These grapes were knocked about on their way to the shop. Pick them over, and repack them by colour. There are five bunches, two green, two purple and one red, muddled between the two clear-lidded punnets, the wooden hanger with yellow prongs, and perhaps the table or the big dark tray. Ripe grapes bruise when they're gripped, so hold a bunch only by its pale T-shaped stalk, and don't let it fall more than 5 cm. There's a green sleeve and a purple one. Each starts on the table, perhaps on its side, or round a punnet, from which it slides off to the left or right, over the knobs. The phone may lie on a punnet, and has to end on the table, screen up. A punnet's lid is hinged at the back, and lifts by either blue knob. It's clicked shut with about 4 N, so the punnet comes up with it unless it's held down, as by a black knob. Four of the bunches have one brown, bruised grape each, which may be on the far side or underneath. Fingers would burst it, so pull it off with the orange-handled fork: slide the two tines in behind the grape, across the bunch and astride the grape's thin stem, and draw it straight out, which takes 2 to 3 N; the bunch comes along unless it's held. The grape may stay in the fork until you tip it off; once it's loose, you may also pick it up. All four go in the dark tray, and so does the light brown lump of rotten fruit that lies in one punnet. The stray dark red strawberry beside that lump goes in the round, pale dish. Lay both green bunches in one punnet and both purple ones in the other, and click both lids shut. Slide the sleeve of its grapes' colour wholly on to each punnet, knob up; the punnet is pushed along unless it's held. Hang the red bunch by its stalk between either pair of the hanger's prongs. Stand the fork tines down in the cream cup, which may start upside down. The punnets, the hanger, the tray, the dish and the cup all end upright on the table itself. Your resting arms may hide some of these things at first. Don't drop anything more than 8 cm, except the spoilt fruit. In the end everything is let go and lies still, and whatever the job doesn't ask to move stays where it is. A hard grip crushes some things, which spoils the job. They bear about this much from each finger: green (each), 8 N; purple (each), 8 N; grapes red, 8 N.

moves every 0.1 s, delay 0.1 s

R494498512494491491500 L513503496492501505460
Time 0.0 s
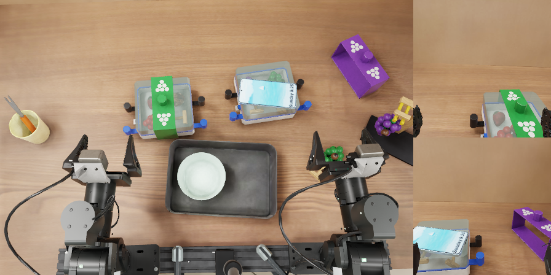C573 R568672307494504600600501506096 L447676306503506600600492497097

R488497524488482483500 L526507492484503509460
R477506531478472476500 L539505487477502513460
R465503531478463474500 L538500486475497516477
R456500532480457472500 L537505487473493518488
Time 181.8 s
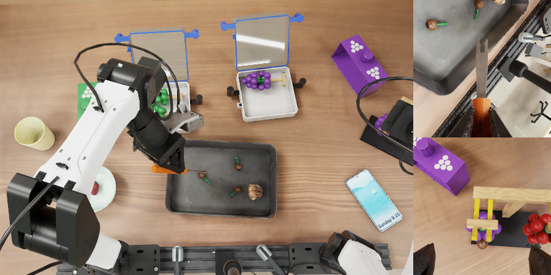C573 R609677317529577557588502453071 L483681286541580457563441450015

R503506500498503500500
R502506500
R501506501
R500504500
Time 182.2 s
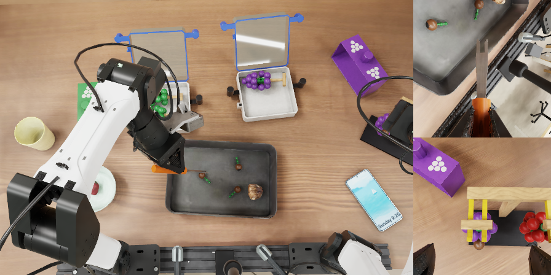C573 R610677317531578555587501450071 L483681286541580457563441450015

R500502501
hold
hold
hold
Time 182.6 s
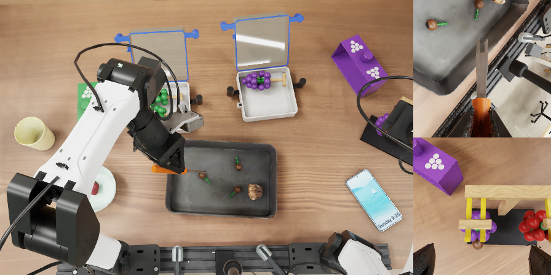C573 R610678317531578554587501450071 L483681286541580457563441450015

hold
R498514506499499500500
R497525511498498500500
R496533510496499500500
R496525506496500500500
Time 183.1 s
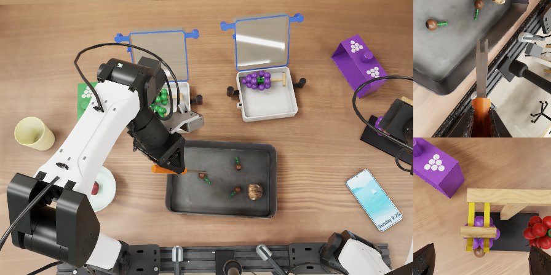C573 R610684320530579554588500452071 L483681286541580457563441450015

R499517507
R502512509501500499500
R501510507
R503506504501501500500
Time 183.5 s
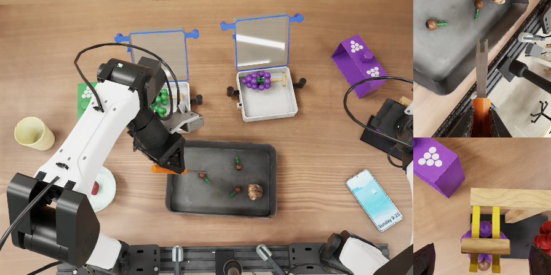C573 R610689323531578554587499452071 L483681286541580457563441450015

R505501505502501499500
R506499506
R504500503
R502500501
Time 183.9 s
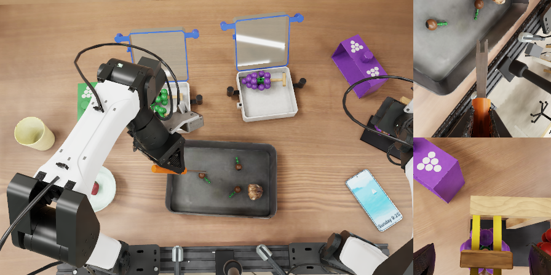C573 R611690325531577555587499451071 L483681286541580457563441450015

R502497501
R502496501
R502496501
R502496501
R502496502502501500492
R502496501501501500492
R501497501501501500484
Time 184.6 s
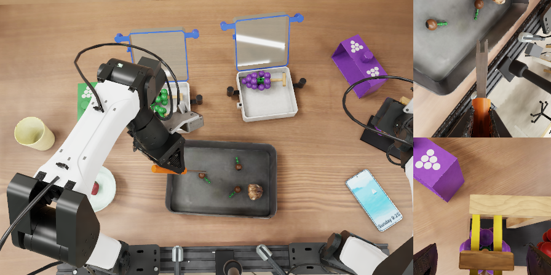C573 R611690325531577555587499451064 L483681286541580457563441450015

R501497501501500500484
R501497501501500500484
R501497501501500500484
R500497502501500500489
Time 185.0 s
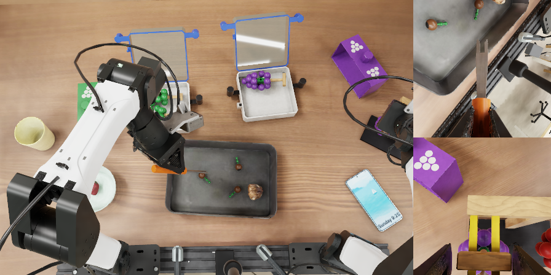C573 R611690325532577555587499451038 L483681286541580457563441450015

R500497502
R500497502
R499497502
R499497502
R500495502502500499500
R500492502
R500489502503500498500
R500485502505500498500
R500486501504500498500
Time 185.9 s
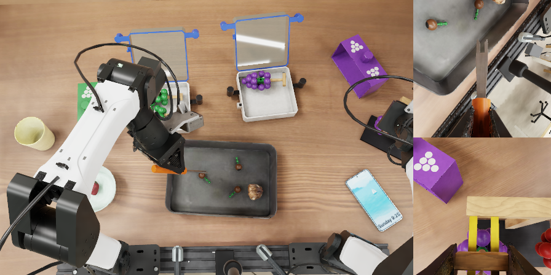C573 R612689325532577555587499451036 L483681286541580457563441450015

R499488501504499498500
R500492501
R500493501
R500494501
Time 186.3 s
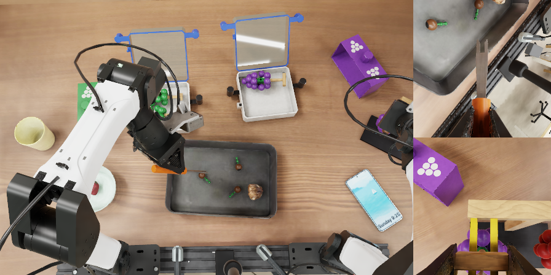C573 R612688325533576557587500450036 L483681286541580457563441450015

R500494501
R500495501
R500498500
hold
hold
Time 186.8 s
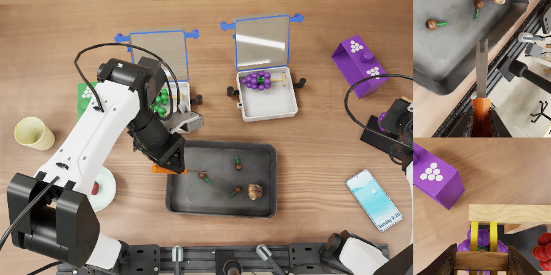C573 R612686325533574558587500450036 L483681286541580457563441450015

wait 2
R499500497
R497499494498500500500
R496499491497500501500
R494501489496500502500
R494500490497500502500
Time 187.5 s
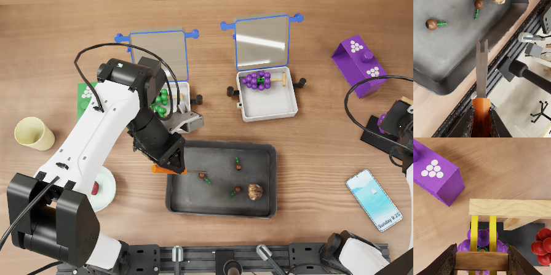C573 R611686323533576557587499451036 L483681286541580457563441450015

R494500491497500501500
R494500490497500501500
R493501490496500502500
R493502490496500502500
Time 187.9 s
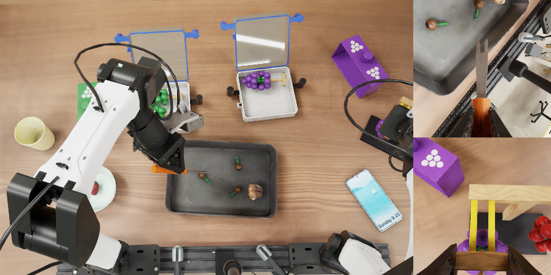C573 R609685319532578555587499451036 L483681286541580457563441450015

R495501495
R496500496
R495501494498500501500
R495501492497501502500
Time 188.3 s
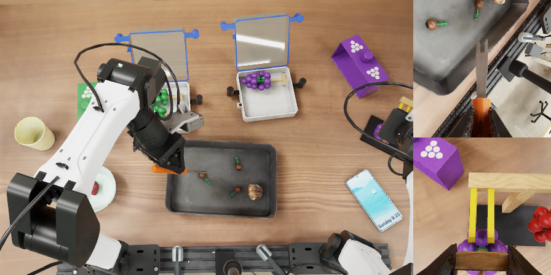C573 R608685317531579553587499451036 L483681286541580457563441450015

R494502491497501502500
R496502495
R498501498
R498503498
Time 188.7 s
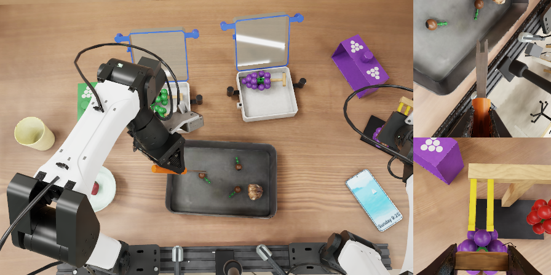C573 R607685316531580552587499451036 L483681286541580457563441450015

R498503498
R498503498
R498503498
R499502499
R499502500
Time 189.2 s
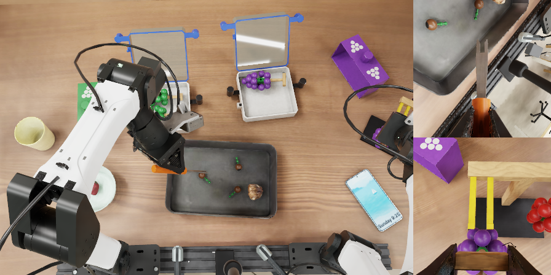C573 R607685315530580552587499451036 L483681286541580457563441450015

hold
hold
hold
hold
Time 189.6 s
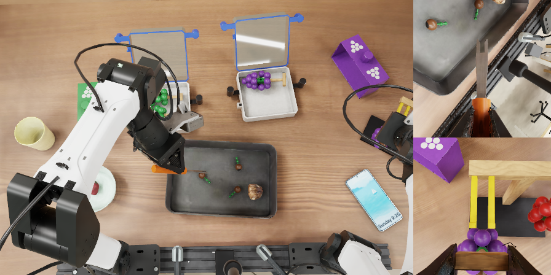C573 R607685315530580551587499450036 L483681286541580457563441450015

R491503485498500501500 L501495508512515501490
R481504470 L503490517524529502490
R458486478501494510500 L503483522534540501490
R440471493503489518500 L500481522538545501490
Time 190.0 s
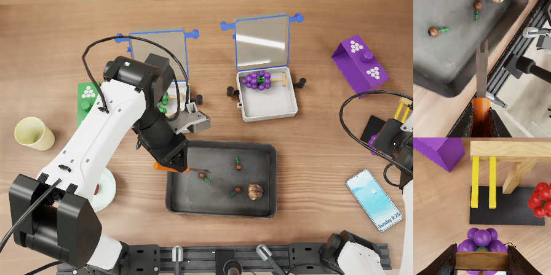C573 R601685308527583549587499451036 L485679288533587462550450429015

R426473508500487528500 L498483521538546502490
R419475515499487534500 L498482522540547503490
R413489511495487538500 L496484520538547503490
R409497507493487541500 L493487517536547505490
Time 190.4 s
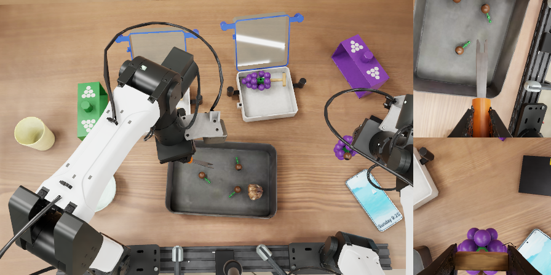C573 R577679309496589545591522465036 L485678294518596481510479403015

R406505503492487542500 L493487517535547506490
R405510500490487542500 L493487516535547506490
R409517497490487541500 L495489517533547506490
R414528489486487540500 L496489517532546506490
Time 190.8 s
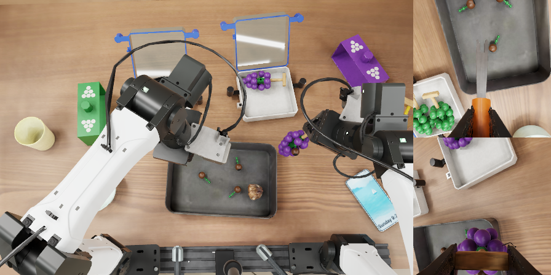C573 R549681313457582538582553478036 L486675300515599508464513408015

R423534487486488536500 L499492516531545506490
R429536487486489534500 L502493514530545505490
R443537484485490528500 L506502507524536505490
R454537481484491523500 L510511502518527505490
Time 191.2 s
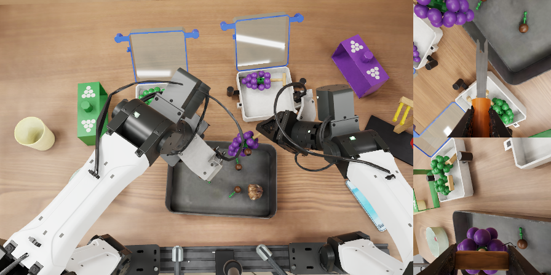C573 R526692315430565529564576485036 L489675306522593529429536439015

R472525481486494516500 L507509499511516505490
R485513482489496510500 L501502500507507504490
R494504485492497507500 L498494504506502502490
R495503488495497505500 L497493505505500500490
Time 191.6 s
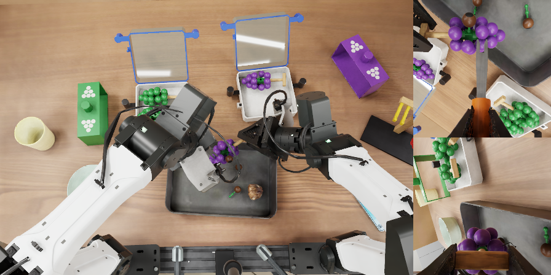C573 R520698313423560523556580480036 L492679305523593530420536451015

R496503489496496504500 L497493504505500500490
R497504489496496504500 L498493504505500500490
R498504491497497503500 L497493503504499500490
R499503494498498502500 L498495502
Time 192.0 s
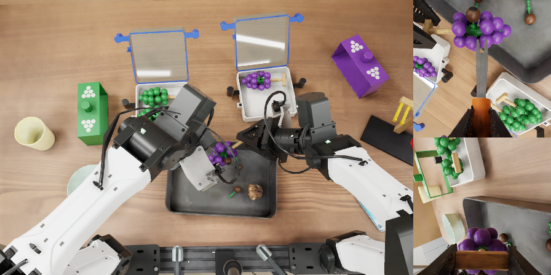C573 R519698311421558519554581478036 L491678306523592533420537453015

R500501498 L499497501
hold
hold
hold
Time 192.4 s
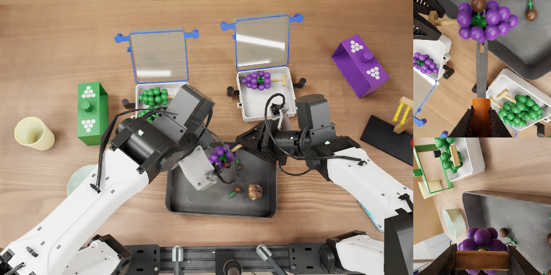C573 R518699310420557518553582478036 L491677306523591534420537453015

hold
L504504500
L506507500499500499490
L506510498
L503509498
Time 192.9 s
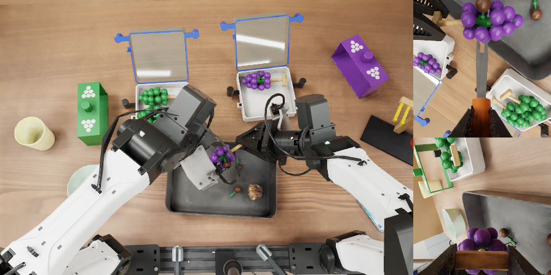C573 R518699310420557518553582479036 L492678307524590535420539454015

L504510498497500500490
L505511499497500499490
L506513498497500499490
L506515497496500500490
